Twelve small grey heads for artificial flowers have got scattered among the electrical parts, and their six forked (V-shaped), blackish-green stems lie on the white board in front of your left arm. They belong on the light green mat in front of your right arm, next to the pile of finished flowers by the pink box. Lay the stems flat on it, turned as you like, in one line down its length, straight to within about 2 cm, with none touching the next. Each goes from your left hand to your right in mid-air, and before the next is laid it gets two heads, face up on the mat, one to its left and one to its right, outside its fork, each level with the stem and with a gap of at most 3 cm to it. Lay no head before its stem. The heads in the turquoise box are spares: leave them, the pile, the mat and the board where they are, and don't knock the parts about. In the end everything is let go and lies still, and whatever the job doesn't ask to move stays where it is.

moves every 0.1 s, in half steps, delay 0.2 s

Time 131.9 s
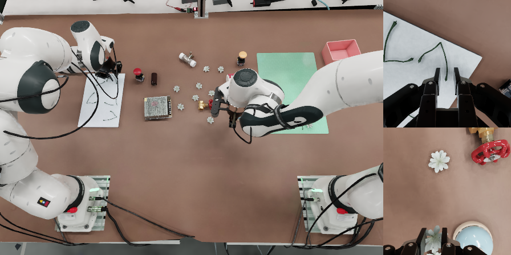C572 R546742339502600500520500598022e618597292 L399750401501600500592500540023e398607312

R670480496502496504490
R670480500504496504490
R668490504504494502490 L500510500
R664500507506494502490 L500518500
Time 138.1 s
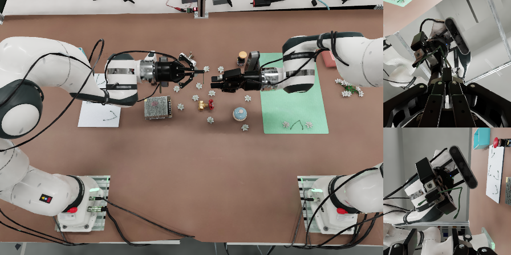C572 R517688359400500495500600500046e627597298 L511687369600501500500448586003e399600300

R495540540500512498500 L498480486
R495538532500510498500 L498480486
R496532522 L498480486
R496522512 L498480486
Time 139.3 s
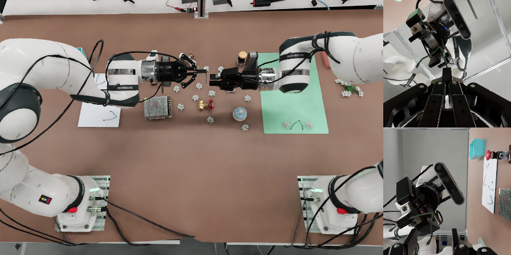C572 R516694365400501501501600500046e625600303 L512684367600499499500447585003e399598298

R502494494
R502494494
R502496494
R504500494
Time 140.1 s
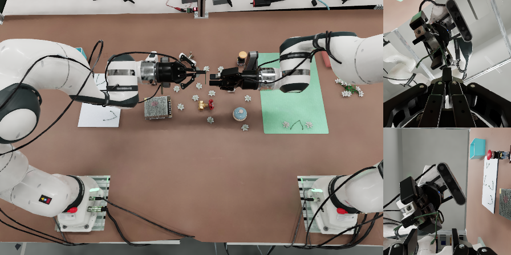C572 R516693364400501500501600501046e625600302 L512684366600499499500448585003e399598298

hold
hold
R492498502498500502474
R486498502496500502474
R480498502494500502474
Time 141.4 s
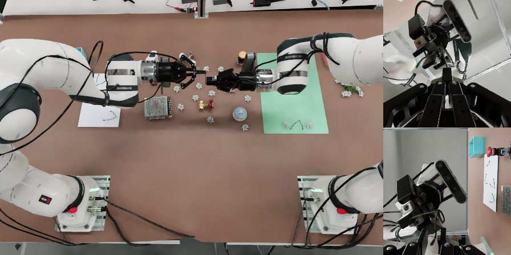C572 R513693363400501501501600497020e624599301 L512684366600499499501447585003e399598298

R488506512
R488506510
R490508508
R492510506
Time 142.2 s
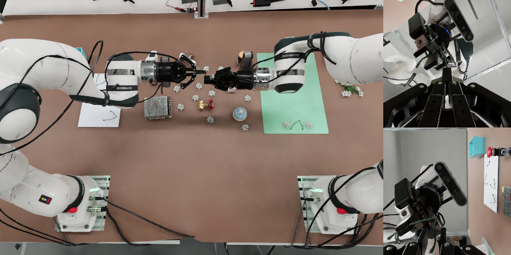C572 R511693364400501501501600496020e624600303 L512684367600499499500447585003e399598298

R502496496
R502494496
R502496496
R502496496
R502496496
R504496496
R504496496
R502494496502498500480
R500492498502498500480
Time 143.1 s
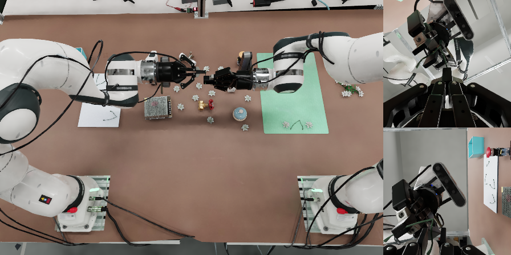C572 R511694365400501501501600495020e623601304 L511684367600499499500447585003e399598298

R500492498502498500480
R500494496502498500495
R500496496
R500496496
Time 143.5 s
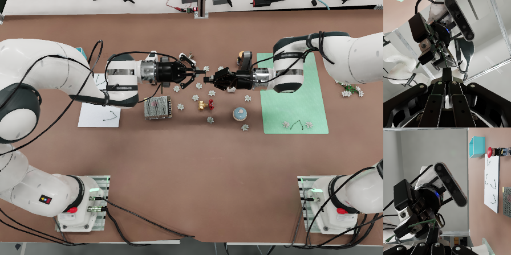C572 R511693365400500501500600496002e623601304 L511684367600499499501448585003e399598298

R502496496
R502496496
R502496498
R502496498
R500496498
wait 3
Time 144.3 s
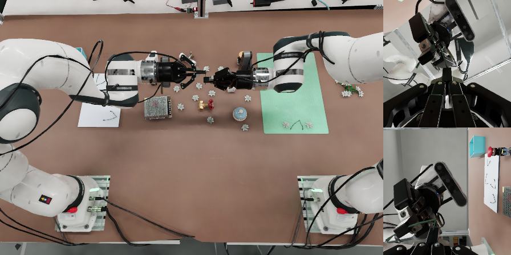C572 R511693364400501500501600496002e623601304 L512684366600499499501448585003e399598298

L500502500500498500520
L498502500500498500520
L476504501498498502520
L452506503496498506508
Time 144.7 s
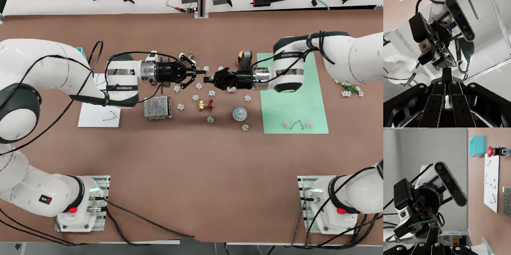C572 R511693364400501500501600497002e624601303 L512684366600499499501448585008e398598298

R526508501498500496498 L408518504482498520500
R552514499496498494498 L372530503467498531500
R600530498493492476498 L350536501455498545500
R642542495489486462498 L342536497449496553500
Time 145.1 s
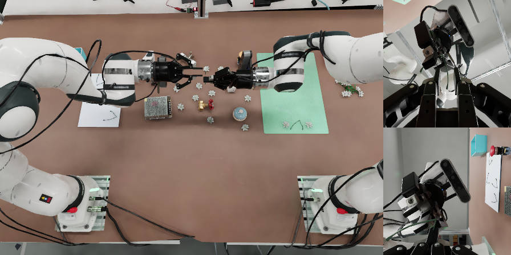C572 R511692364400501499501600498002e624600303 L506687368600504499503452587023e397598298

R670554496487480444498 L346534493445494559500
R682560494487476432498 L352536491443494559500
R680564490488474424498 L356538489443492559500
R674568486488474422498 L358542491443492559500
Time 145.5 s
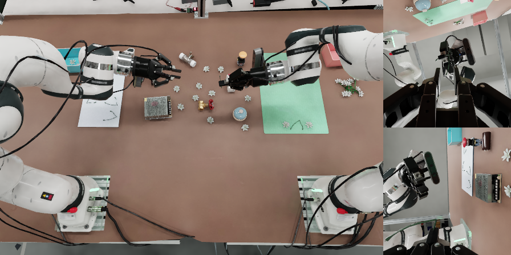C572 R529700363403520487521598495002e629598300 L484696371595530494513478597023e391595293

R668572488492476424498 L358546495443492559500
R666576491496478426498 L358546503443490559500
R664578495505480430498 L354548507445486559500
R666578497511482432498 L350552511445482559500
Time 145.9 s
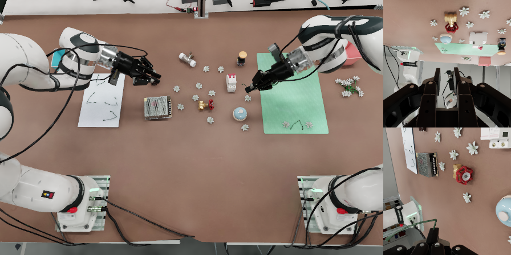C572 R557710360423556470559580498002e633594293 L462704371581555483513512598023e388593291

R666576497521484436498 L346560513453476557500
R668576490527486439498 L344566515461470557500
R670576482535488443498 L342568513473462555500
R671574476541488445498 L340566513483456556500
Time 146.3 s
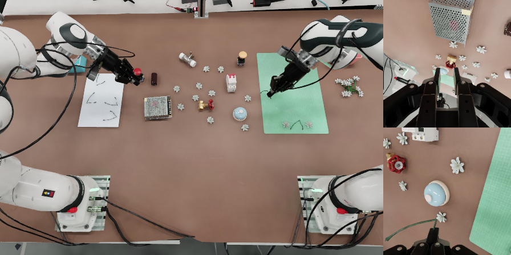C572 R583722361453582468584553512002e635593290 L438712373563573473495538593023e385594293

R667580471543488447498 L340564513495452556500
R663586469541488449498 L338564507503448556500
R633590469533490459498 L338562499509446554500
R607594472527492469498 L338560493511446554500
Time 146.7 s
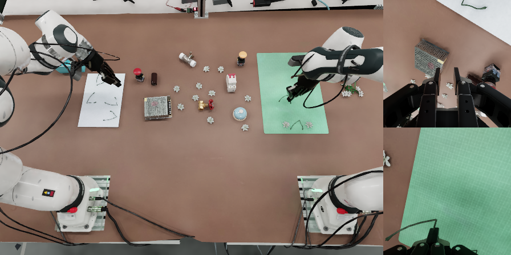C572 R608734361483597485594521528002e636591285 L413724378544587479464539585023e384595296

R568582479516496482498 L344558489513448552500
R540578487508500490498 L348560487513448550500
R520566494 L376558487511456542500
R512558500 L400562488509464534500
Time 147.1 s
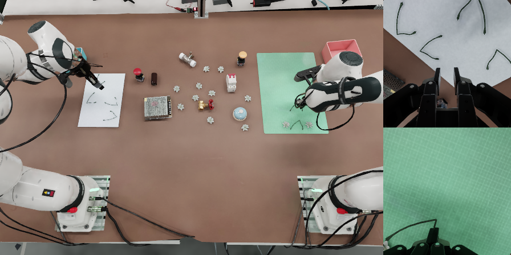C572 R623746357500600499594501534002e637591285 L387736381519598493434519573023e382595296

R510544500 L434558489505474524500
R510532502 L458556491504482516500
R508522504 L480544490502490510500
R508516506 L490534490502494506500
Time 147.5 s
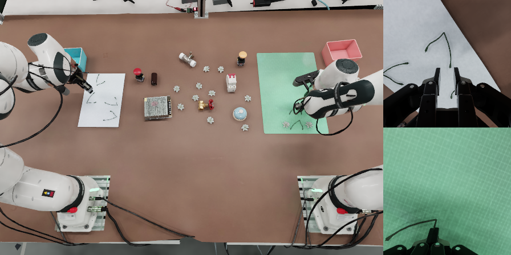C572 R624751356501600500594499534002e637592290 L372744381503600499421503561023e382596299

R508516506 L496518490500496504500
R508516504 L500504490
R506514504 L502496492
R502510502 L502494494
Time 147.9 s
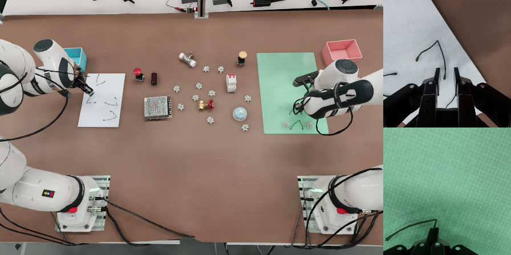C572 R625752356501600500594499534002e637593291 L370750380501600500420501559023e383599303

R500506502 L502494494
L502494494
L502494494
R500494498 L500494494
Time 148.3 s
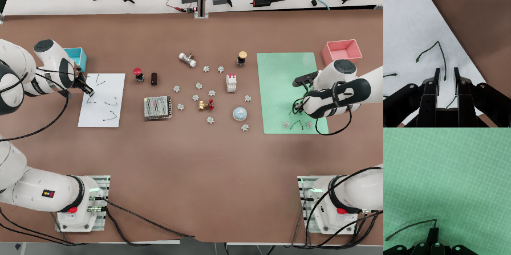C572 R625754357501600499594499533002e636594294 L370751380500600499419501559023e383599303

R500494498 L500494494
R500494498 L500496492
R500494498 L500496492
R500494498 L502496492
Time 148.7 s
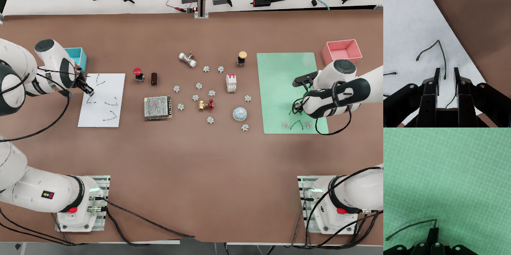C572 R625754357501600499594499533002e636594294 L370750380500600500419500558023e384599303

R500494498 L502494494
R500494498 L502494498
R500494498 L502496500
R500494498
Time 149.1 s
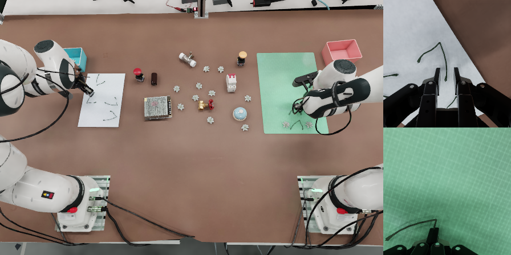C572 R625754357501600499594499533002e636594294 L370750379500600500418500558023e384599303

R500494498
R500496498
R500496496
R500498494
